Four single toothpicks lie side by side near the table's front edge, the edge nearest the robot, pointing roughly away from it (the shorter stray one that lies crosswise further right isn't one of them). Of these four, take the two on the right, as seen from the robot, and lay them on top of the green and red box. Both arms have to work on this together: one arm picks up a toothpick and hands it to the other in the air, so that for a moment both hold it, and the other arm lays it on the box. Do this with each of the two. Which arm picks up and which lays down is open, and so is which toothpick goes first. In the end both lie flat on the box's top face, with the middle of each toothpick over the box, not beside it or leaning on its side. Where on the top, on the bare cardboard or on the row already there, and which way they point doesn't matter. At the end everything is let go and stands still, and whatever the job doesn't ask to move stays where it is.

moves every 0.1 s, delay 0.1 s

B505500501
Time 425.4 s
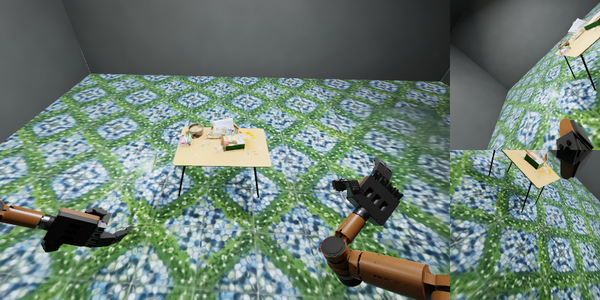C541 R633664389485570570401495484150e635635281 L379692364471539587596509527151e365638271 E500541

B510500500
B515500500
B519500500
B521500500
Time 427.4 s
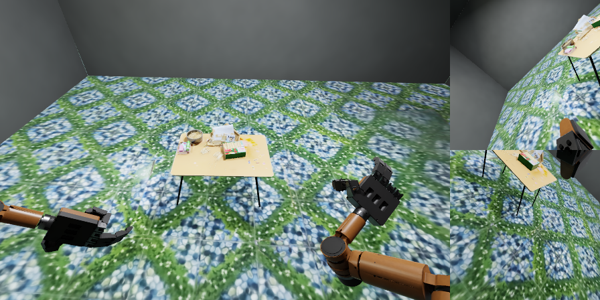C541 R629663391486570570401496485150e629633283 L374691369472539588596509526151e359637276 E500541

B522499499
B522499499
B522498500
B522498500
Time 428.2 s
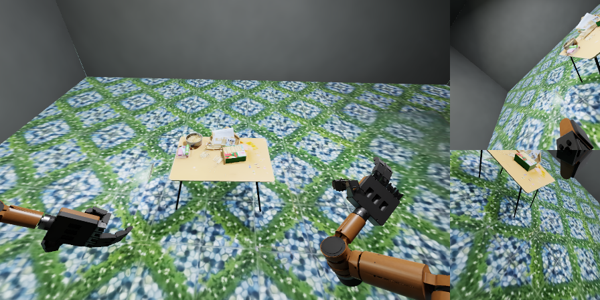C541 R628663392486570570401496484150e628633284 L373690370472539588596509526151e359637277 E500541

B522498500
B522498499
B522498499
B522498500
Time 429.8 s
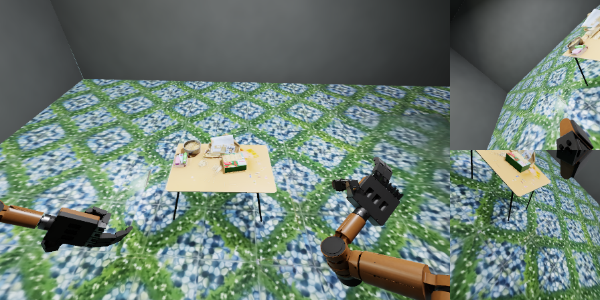C540 R628662392486570570401496485150e627632284 L373690371473539588596509526151e357636278 E500541

B522498499
B522498499
B522498499
B522498499
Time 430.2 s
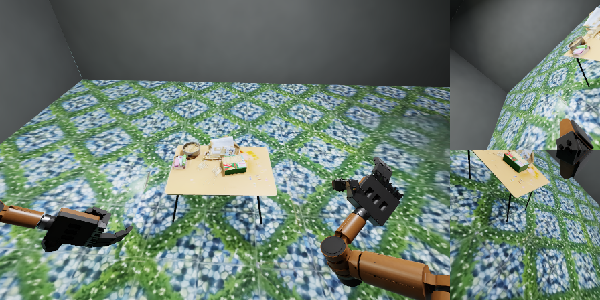C541 R629664394486570570401496484150e629634286 L374692371472539588596509527151e359638278 E500541

B522498500
B522498500
B521498499
B521498499
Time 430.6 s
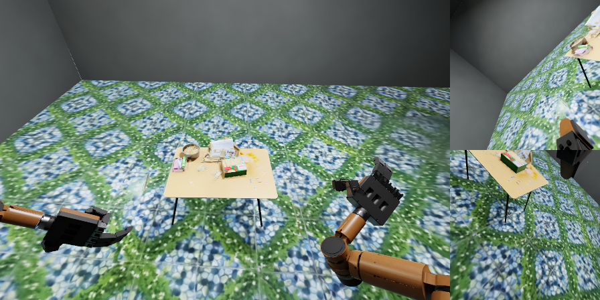C541 R632664391485570570402496483150e634634284 L378692366471539587596509528151e364638272 E500541

B522498499
B522498499
B522498500
B522498499
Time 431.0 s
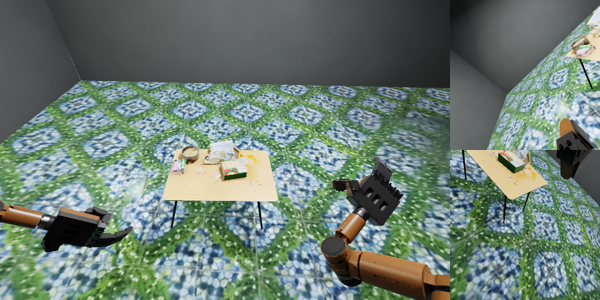C541 R627663389486570570401496484150e628634281 L372691367472539588596509527151e358637274 E500541

B522499499
B522499499
B522498499
B522498500
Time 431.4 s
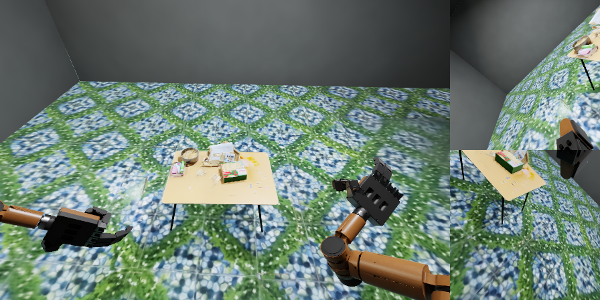C541 R628662391486570570401496485150e627632283 L372689370473539588596509526151e357636277 E500541

B522498500
B522498499
B522498499
B522498499
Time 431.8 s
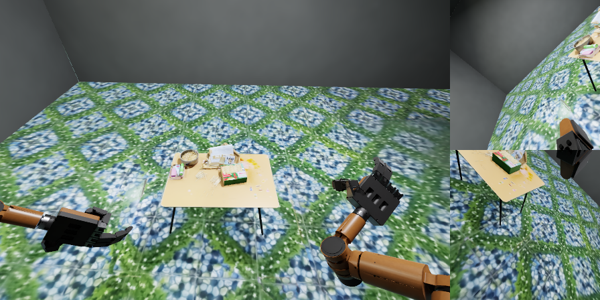C541 R629663390486570570401496484150e630633282 L374690367472539588596509527151e360637274 E500541

B522498499
B522498499
B522498500
B522498499
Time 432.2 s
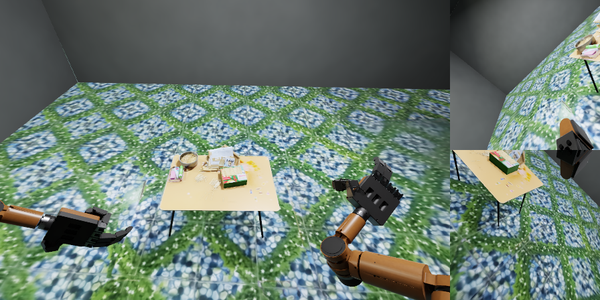C541 R627664392485570570401496484150e628634284 L372692368472539588596509527151e358638275 E500541

B522498499
B522498499
B522499500
B522499499
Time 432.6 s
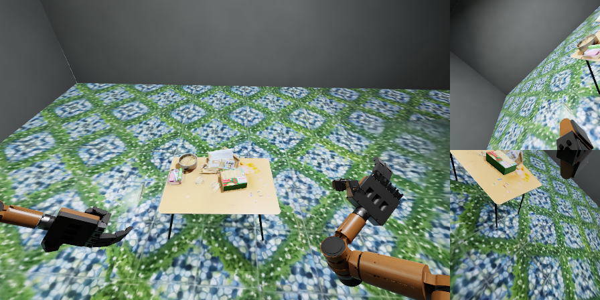C541 R629663393486570570401496484150e629633285 L374690369472539588596509527151e359637276 E500541

B522498499
B522498500
B522498500
B522498499
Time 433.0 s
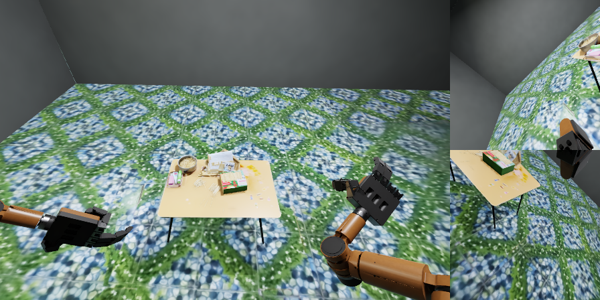C541 R630662392485570570401496484150e631632284 L375690368472539588596509527151e361636275 E500541

B522498499
B522498499
B522498499
B522498499
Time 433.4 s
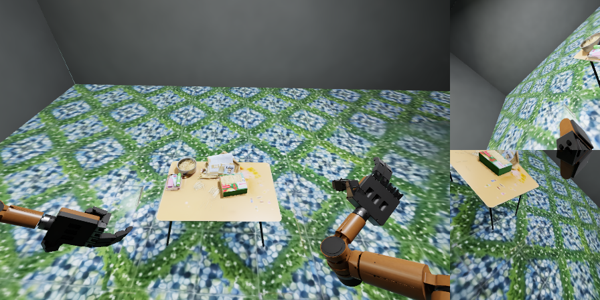C541 R627662392486570570401496485150e627633284 L372690371473539588596509526151e357637278 E500541

B522498499
B522498500
B522498500
B522499499
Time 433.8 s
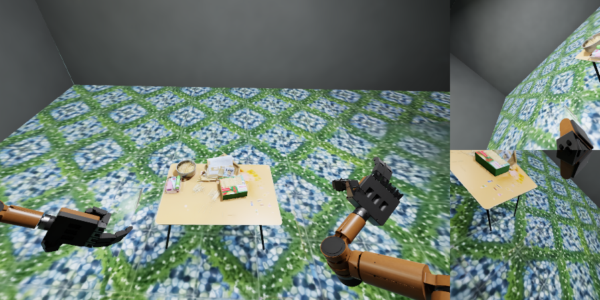C541 R626665389486570570401496484150e627636282 L371693367472539588596509526151e357639274 E500541

B522499499
B522498499
B522498499
B522498499
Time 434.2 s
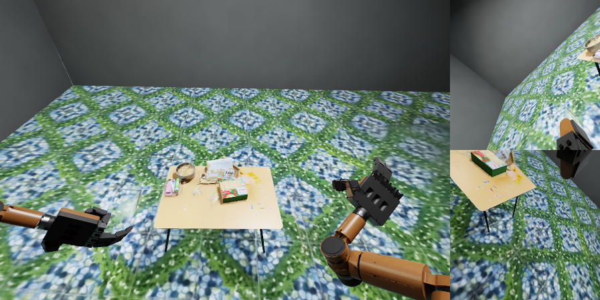C540 R627664389487570570401496486150e625634281 L371692371474539588596509525151e355638278 E500541

B522498500
B522498500
B522498499
B522498499
